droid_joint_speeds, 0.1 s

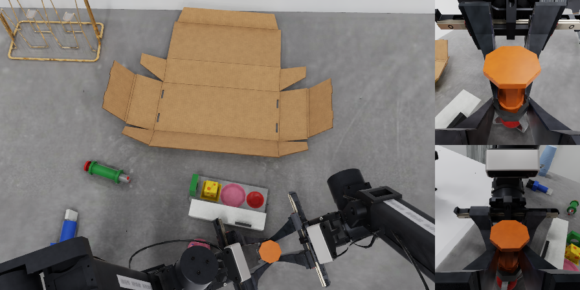R joints 12 86 39 -43 -66 -108, 174 -105 94, -22 89 -41, 91 33 23, 22. L joints -67 107 31 57 -2 16, 181 -103 58, 39 -86 -34, -91 -33 -24, 37. Camera 1 -3 853, 45 -1 -89, 1 -100 1

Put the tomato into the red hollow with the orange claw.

[0.01, 0.00, 0.00, 0.01, 0.02, -0.01, 1.00, 0.00, -0.01, 0.00, -0.01, -0.02, 0.00, 0.42]
